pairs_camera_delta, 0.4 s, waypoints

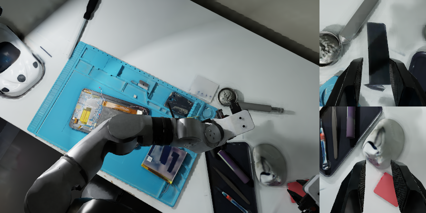R 316 190 729, -40 -27 88, 75 -65 14, 27. L 198 48 827, 59 -13 79, 37 92 -12, 28. Camera 861, 0 -19 -98

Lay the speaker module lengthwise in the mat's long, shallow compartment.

R: position x=+0 y=+0 z=+0 grip=-1 | L: position x=+13 y=-1 z=-16 rotation rx=-0.1 ry=+3.3 rz=-0.6 grip=-28
